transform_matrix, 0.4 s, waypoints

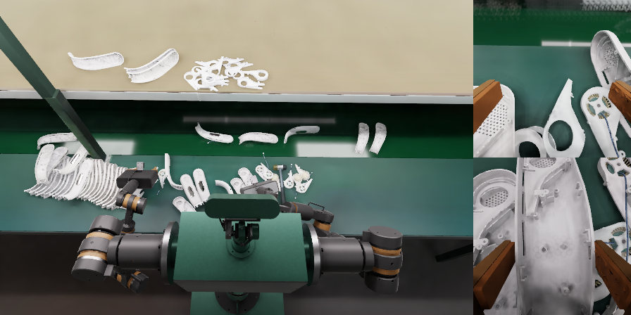R 351 -59 51, 48 16 -86, 32 -95 0, 49. L 425 423 75, 78 -2 -62, -1 -100 2, 72. Camera -169 13 1187, 51 0 -86, 1 -100 1
right matrix: 0.814 0.324 0.483 0.351 0.279 -0.946 0.164 -0.059 0.510 0.001 -0.860 0.051; gripper: 0.049
left matrix: 0.623 -0.005 0.782 0.425 0.013 -1.000 -0.017 0.423 0.782 0.020 -0.623 0.075; gripper: 0.072

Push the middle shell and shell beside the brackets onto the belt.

right matrix: 0.839 0.241 0.488 0.362 0.210 -0.971 0.117 -0.080 0.502 0.004 -0.865 0.106; gripper: 0.044
